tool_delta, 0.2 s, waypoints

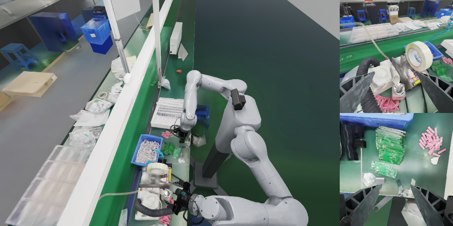R 83 994 549, -13 99 -3, 9 4 99, 53. L -3 828 161, -70 60 38, 47 -1 88, 78. Camera 1117, 0 77 63, 100 0 0

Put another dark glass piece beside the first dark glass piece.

R538551484503503502501
